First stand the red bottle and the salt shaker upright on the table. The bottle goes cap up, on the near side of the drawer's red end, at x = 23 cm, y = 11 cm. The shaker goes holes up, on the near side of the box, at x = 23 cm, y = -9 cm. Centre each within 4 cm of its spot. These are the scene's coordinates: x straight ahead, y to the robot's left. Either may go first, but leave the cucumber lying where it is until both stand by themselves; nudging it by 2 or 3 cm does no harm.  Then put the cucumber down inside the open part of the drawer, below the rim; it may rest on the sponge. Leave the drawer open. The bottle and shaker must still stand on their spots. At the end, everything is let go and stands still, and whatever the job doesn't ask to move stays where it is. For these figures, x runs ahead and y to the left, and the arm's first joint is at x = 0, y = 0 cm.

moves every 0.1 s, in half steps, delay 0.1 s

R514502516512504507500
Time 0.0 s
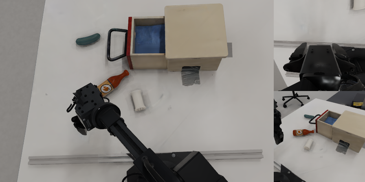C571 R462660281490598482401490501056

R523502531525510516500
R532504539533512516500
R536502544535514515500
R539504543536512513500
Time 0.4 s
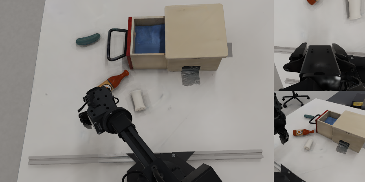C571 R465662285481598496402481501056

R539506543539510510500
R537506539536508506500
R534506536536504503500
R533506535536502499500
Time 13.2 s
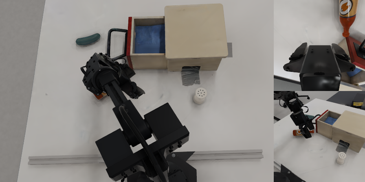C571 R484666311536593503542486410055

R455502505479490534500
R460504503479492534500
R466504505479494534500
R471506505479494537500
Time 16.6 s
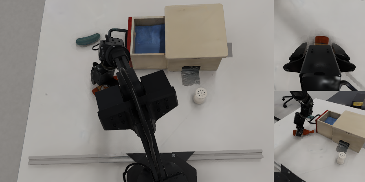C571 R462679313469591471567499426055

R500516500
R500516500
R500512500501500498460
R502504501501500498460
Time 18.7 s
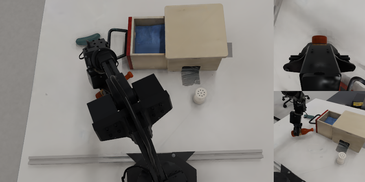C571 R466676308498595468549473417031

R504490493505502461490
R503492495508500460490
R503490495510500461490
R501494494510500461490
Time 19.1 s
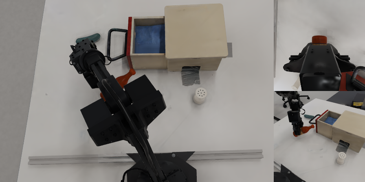C571 R470673309522593472535465413031

R503496495510500461490
R500496496513500461490
R500496496514498462490
R499496497518496464490
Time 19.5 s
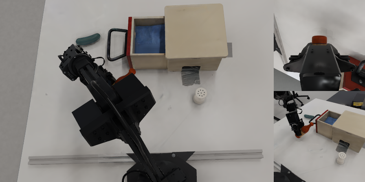C571 R472672308545586477520464409031

R500496496519496462490
R500496496521496463490
R499496497521494463490
R498498496521492463490
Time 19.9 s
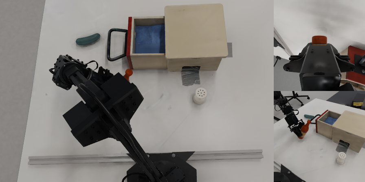C571 R475672309565574486510473404031

R498500496522492464490
R498500496524490465490
R497498498524488465490
R495500497523486467490
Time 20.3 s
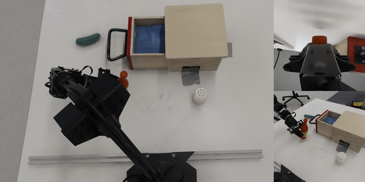C571 R476672309581558498506488401031

R493502496525484468490
R492500495515488479490
R488500493504492490490
R489496495502494497490
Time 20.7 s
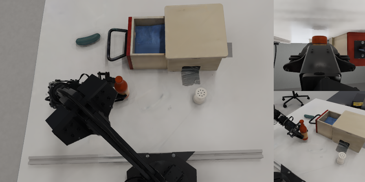C571 R477673309589544508510498400031

R489494498502494497490
R489494498502494497490
R490496496502494497490
R492498497
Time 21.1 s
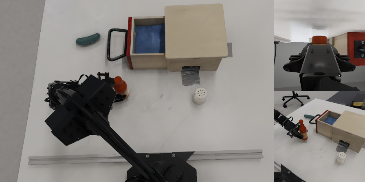C571 R476673309590543509511498401031

R496498500
hold
hold
hold
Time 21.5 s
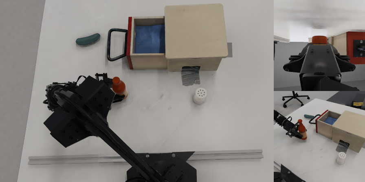C571 R475672309590543510512498401031

R500506500
R498512499
R500516500
R499516502
R499512502
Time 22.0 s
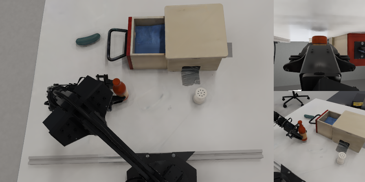C571 R476674308591541510511498401031

R499514502
R500516500
R500512500
R499512502
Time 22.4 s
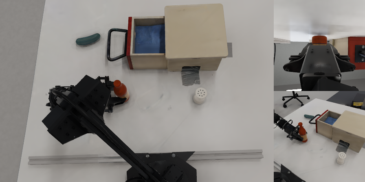C571 R476676308591540509511497401031

R498516503
R499514502
R499516502
R500500500500500500490
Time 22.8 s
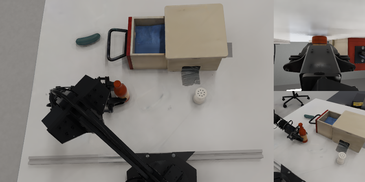C571 R476677308591540510512498401031

R500500500
R500506500
R500504500
R500504500499500502519
R500506500500500500519
R500504500500500500516
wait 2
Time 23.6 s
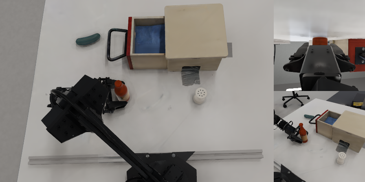C571 R476677308592539510512497401048

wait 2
R478492498499500502507
R457484494500500500507
R444480491
R443482486
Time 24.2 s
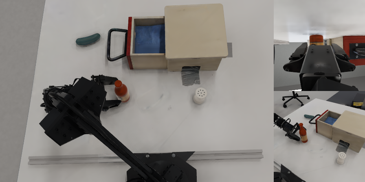C571 R471675309591540513513502401055

R453488504495506516500
R462492526493512531500
R472490541494516536500
R483492550493518538500
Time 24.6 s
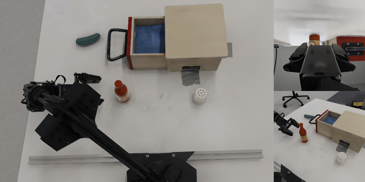C571 R460673310586550511512500401055

R489492555493518538500
R500490561495520539500
R501492562492518540500
R500492564492514540500
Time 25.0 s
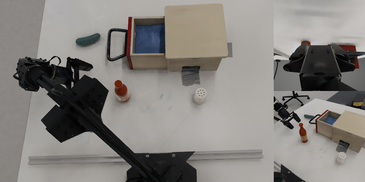C571 R454672319571571503506498400055

R503494563493512541500
R506496563493510541500
R508498559493506538500
R509498557494504536500
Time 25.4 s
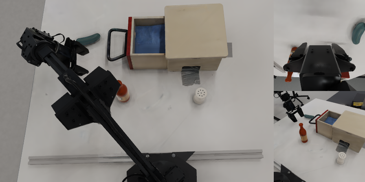C571 R451670330548588498505495400055

R511502554495502535500
R510504551496500533500
R512504545494500532500
R513506543495498530500
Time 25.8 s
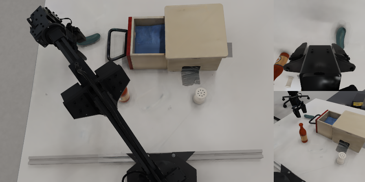C571 R449670339526596496510493401055

R513506543498498529500
R515508540499498528500
R518506528498500518500
R518506523498500515500
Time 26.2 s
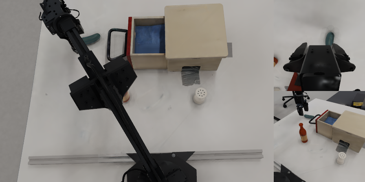C571 R448671345509600496517495402055

R514506523498500518500
R516506524498500518500
R519508519497502512500
R519508519499502513500
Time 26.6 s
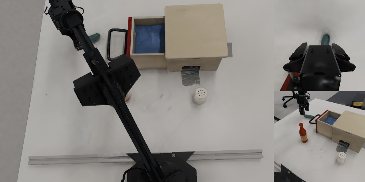C571 R447672348499600496522496402055

R515510517499498516500
R517512518498498518500
R519510514498502511500
R521506511498506503500
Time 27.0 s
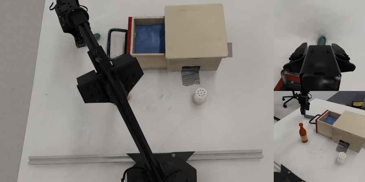C571 R446673350490599496526499404055

R518504509496506502500
R516504508
R517504506
R519500507
